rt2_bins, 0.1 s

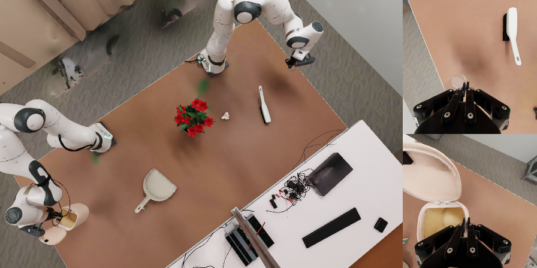R 298 -881 244, 12 -25 -96, -85 -53 3, 9. L 369 882 174, 12 -6 -99, -38 -93 1, 6. Camera 542 -7 1472, -11 8 -99, 58 81 0

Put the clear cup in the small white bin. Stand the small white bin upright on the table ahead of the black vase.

0 134 134 128 128 128 135 255 130 123 130 128 128 125 255
